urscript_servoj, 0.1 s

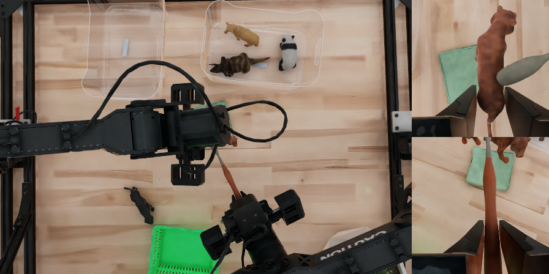R joints 28 124 110 -78 37 94, -97 -53 161, 55 26 -79, 41 -91 -1, 13. L joints 6 112 91 -50 2 5, 29 20 140, -1 -34 -94, -100 1 0, 24. Camera 0 2 870, 4 1 -100, -2 -100 -1
servoj([0.4870, 2.1636, 1.9116, -1.3679, 0.6504, 1.6336]) # right
rq_move(214) # right
servoj([0.1005, 1.9473, 1.5831, -0.8722, 0.0382, 0.0875]) # left
rq_move(180) # left

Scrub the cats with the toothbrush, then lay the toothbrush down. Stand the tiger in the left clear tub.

servoj([0.4560, 2.1168, 1.8290, -1.3108, 0.6531, 1.5934]) # right
rq_move(255) # right
rq_move(255) # left
